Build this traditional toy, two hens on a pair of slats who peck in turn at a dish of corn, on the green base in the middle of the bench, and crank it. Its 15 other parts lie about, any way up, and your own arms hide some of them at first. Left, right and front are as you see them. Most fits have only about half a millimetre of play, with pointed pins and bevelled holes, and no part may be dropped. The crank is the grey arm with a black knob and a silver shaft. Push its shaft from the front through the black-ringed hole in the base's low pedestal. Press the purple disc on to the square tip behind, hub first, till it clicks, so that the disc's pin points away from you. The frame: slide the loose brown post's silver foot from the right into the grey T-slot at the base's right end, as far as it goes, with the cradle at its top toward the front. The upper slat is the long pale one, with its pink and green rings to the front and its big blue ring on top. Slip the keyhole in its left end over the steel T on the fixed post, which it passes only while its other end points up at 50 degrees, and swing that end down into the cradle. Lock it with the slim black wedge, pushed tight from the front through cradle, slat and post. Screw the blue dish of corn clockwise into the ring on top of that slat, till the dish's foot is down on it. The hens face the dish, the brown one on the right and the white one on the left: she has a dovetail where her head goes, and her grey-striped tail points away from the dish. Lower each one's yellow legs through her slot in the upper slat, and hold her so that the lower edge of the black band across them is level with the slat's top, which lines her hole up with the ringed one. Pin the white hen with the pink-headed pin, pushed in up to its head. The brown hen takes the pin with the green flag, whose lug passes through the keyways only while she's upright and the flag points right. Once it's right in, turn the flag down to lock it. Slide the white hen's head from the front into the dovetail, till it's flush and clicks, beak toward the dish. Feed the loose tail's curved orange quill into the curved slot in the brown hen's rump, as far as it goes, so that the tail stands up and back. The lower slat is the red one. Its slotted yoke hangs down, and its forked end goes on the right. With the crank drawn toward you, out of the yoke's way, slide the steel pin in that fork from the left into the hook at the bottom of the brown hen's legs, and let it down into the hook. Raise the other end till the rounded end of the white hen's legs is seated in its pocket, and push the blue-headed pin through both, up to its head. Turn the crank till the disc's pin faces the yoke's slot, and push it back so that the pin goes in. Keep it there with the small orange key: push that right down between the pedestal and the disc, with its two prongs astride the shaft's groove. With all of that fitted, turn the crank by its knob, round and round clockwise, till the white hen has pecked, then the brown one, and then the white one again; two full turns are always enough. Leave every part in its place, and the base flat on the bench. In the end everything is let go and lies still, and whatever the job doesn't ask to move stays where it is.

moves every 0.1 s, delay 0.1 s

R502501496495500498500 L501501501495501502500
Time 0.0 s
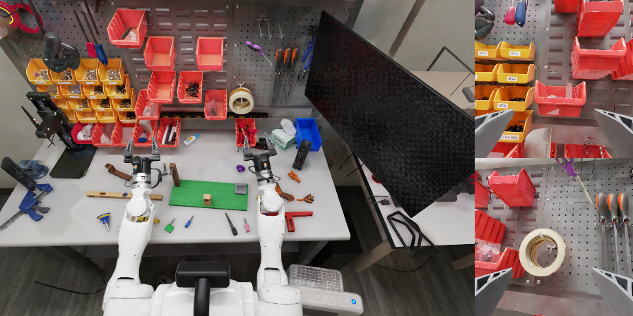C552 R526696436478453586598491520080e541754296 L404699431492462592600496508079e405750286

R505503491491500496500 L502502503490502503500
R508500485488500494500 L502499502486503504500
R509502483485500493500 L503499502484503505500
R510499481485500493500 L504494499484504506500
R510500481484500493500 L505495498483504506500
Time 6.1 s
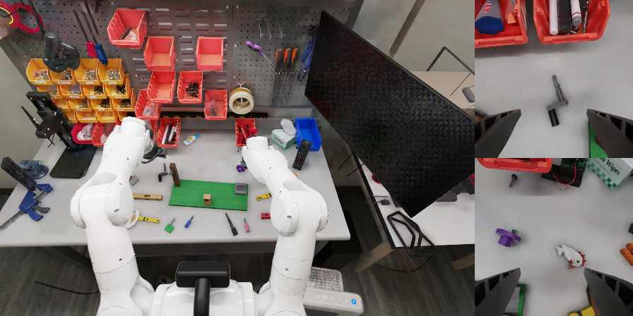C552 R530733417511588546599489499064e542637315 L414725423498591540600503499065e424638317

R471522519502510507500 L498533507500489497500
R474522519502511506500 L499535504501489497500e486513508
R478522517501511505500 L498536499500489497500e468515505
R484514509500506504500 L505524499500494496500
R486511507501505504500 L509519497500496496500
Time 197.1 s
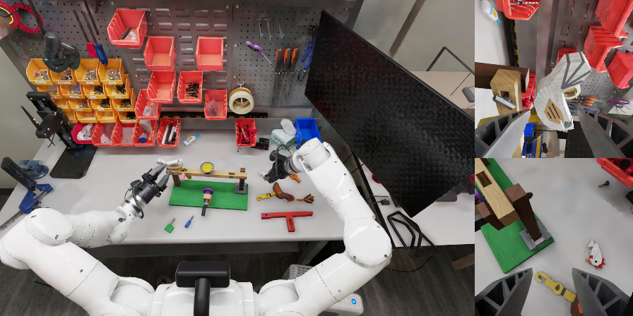C552 R541723399458585530561502580040e587654300 L436710397553493584485401500047e388645299

R510518515
R504523521500499499500
R505529524500499499500
R503519515
R500519515
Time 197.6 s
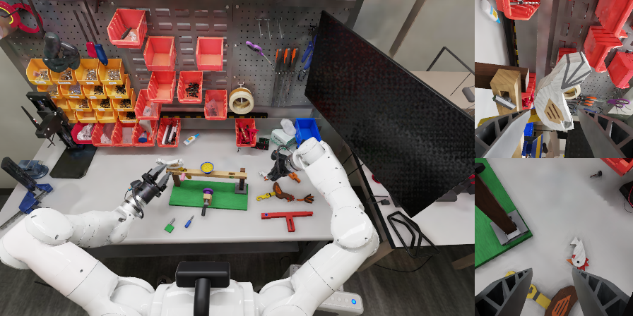C552 R545733408460587530558498581040e582657309 L436710397553493584485401500047e388645299

R498522521
R497527522
R498519516
R498515513
R498513513
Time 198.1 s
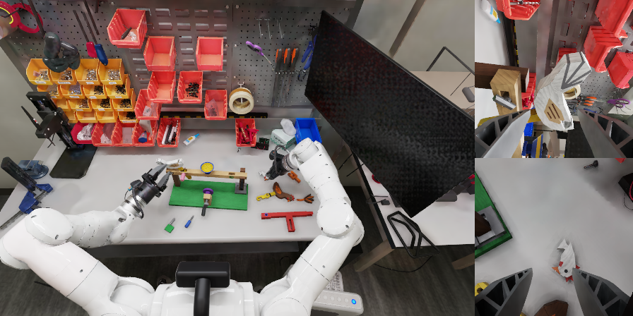C552 R546743417461587530558498581040e577663318 L436710397553493584485401500047e388645299

R498514512
R498511510
R497509508
R497507506
R497506505
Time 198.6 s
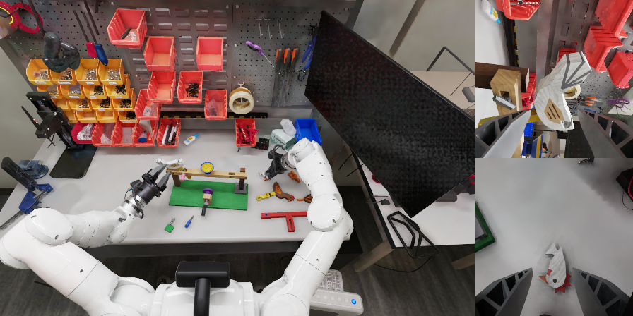C552 R546749422461587530558498581040e573667323 L436710397553493584485401500047e388645299

R498505505
R497505505
R497505505
R497503503
R498501501
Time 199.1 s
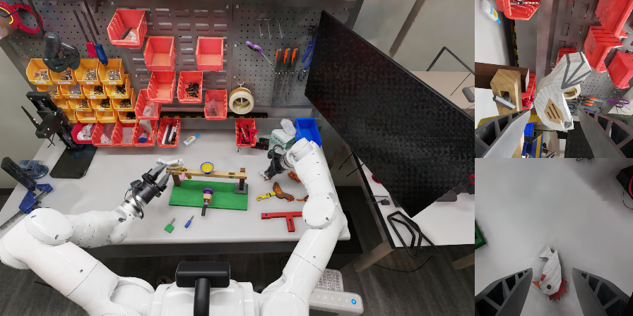C552 R545752424461587530558498581040e571670326 L436710397553493584485401500047e388645299

R498499500e501506501
R497499500
hold
hold
hold
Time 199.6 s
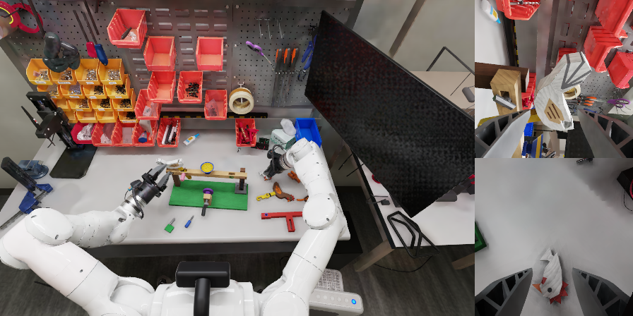C552 R545752425460586530558498581040e571671326 L436710397553493584485401500047e388645299

hold
hold
hold
hold
hold
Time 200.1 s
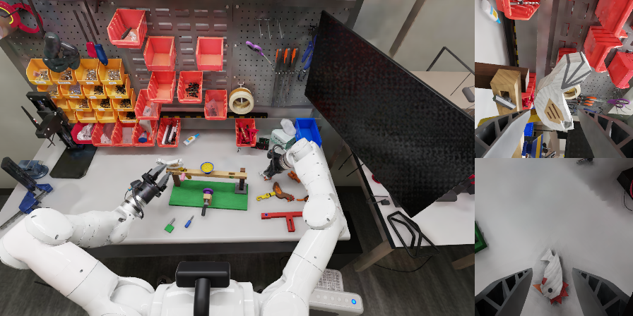C552 R544752425460586530558499581040e571672326 L436710397553493584485401500047e388645299

hold
R500508501499499500500
R499515501
R497517501
R496511501
R496507502
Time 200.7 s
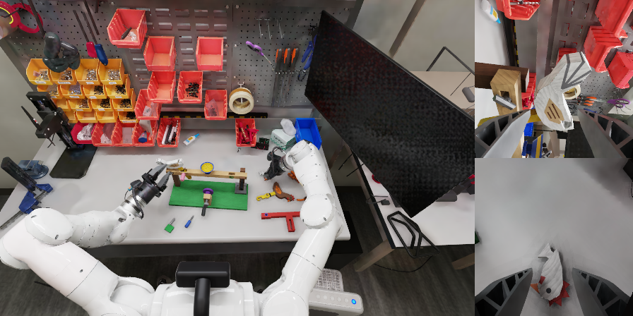C552 R545757425460587529558500581040e570674327 L436710397553493584485401500047e388645299

R496506502
R496507501
R496507501
R495507501
R495505502
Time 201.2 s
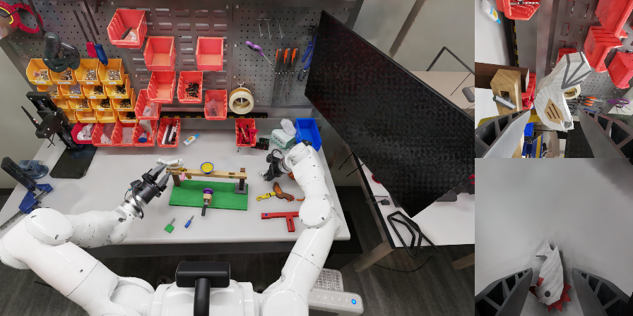C552 R545761425460587529558499581040e570676328 L436710397553493584485401500047e388645299

R495502501500499502460
R495499501501499502460
R496499501501500501474
R496499500500500501474
R496499500500500501474
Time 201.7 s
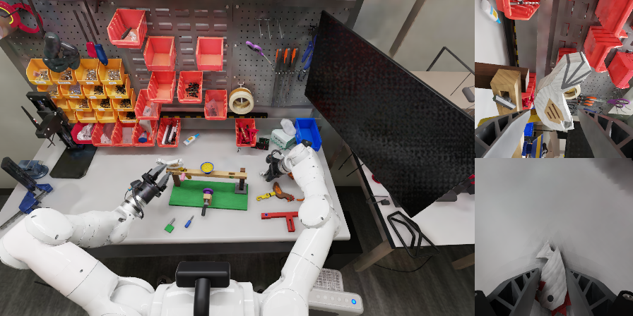C552 R544762425460587529557499582026e570677328 L436710397553493584485401500047e388645299

R498500501
hold
hold
hold
R499486500
R499472499
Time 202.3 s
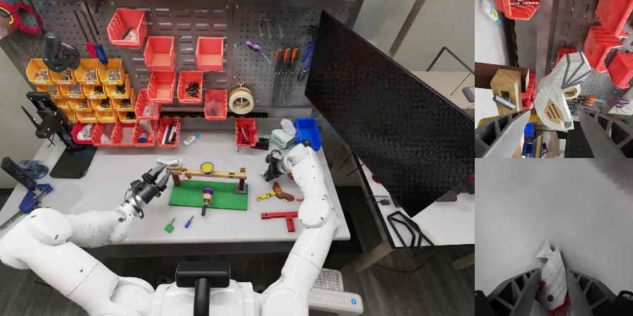C552 R544761425459587529557500582026e570676328 L436710397553493584485401500047e388645299

R493457495503497497490
R489452490505494494490
R482448485507492492490
R481449483507492491490
R479448482507491491490e509472477
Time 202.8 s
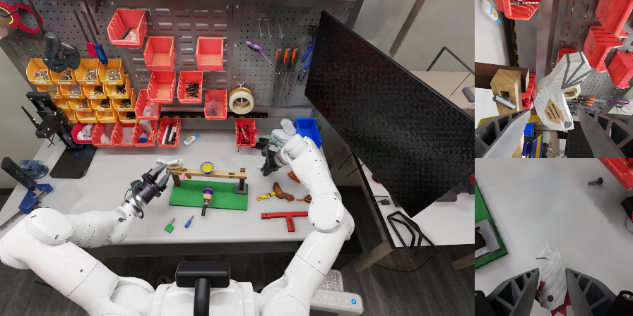C552 R537740421463587532551490586026e573662321 L436710397553493584485401500047e388645299

R479448483508491490490e507476479
R476447483509491491490
R475448483509490491490
R476449483509490490490
R474450483510489489490
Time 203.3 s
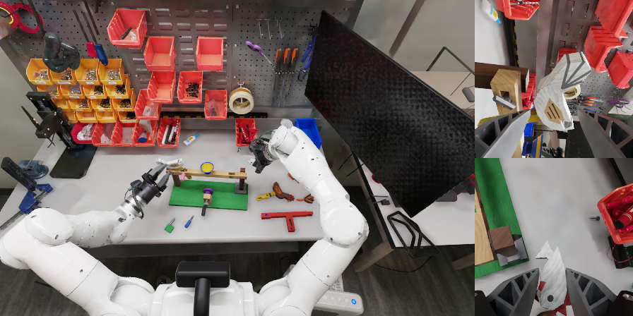C552 R526715411472588538534472590026e574648311 L436710397553493584485401500047e388645299

R471452483511488488490
R470455484511489487490
R469460485511489487490e487482489
R470463486511488487490e487485490
R469468487511488487490
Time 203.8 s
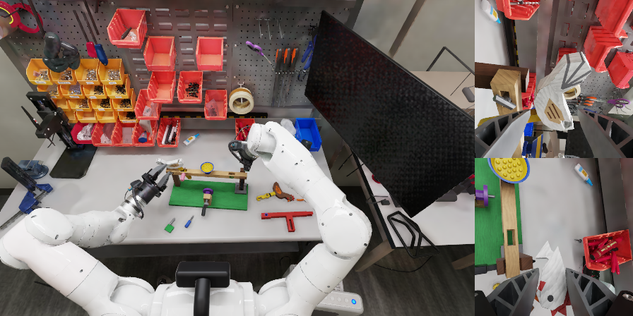C552 R511693403481585549509452587026e568637303 L436710397553493584485401500047e388645299

R468471488511488487490
R469476489511488487490
R470478490511488488490
R481486494507492492490
R481486495507492492490
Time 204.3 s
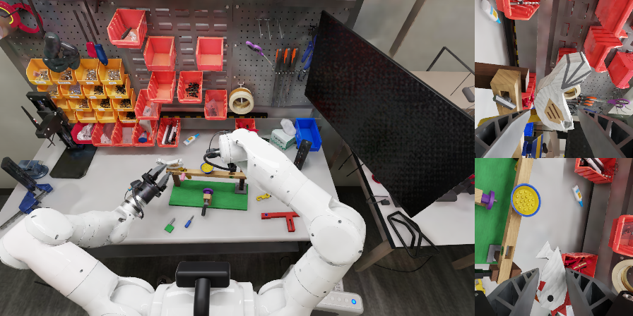C552 R496682397487579559481439577026e560630298 L436710397553493584485401500047e388645299

R476483494509490489490
R480487494507493492490
R480489495508493492490e491496499
R475487495510490490490e488496498
R466492492510487488490
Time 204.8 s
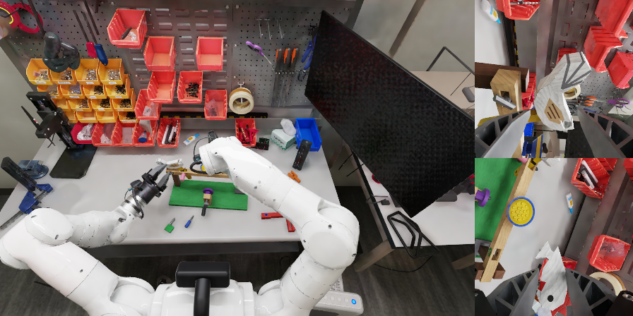C552 R486676394489573567462435565026e554627296 L436710397553493584485401500047e388645299

R468495494511488487490
R468502496511488487490
R467507497511488487490
R469514499511488488490
R470518500510488488490e482502509
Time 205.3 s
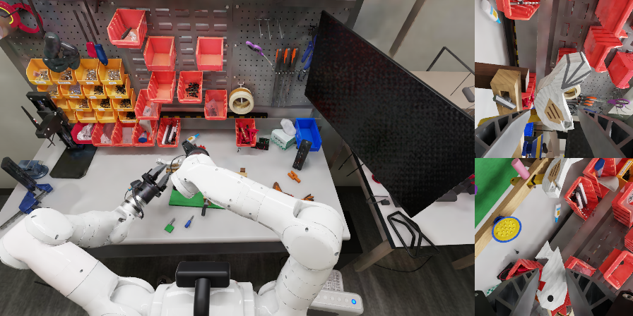C552 R469677392489563577436436543026e544624295 L436710397553493584485401500047e388645299

R482514501506493492490
R481517501506493493490
R477520504509492491490
R479524502507492491490
R482520502506493492490
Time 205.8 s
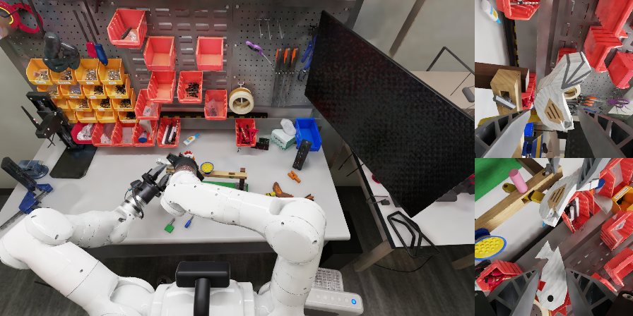C552 R457686393486554583422442524026e536625299 L436710397553493584485401500047e388645299

R483517504506494493490
R483518502505494493490
R487513502505495495490
R492507502504497497490
R495505505502497497490
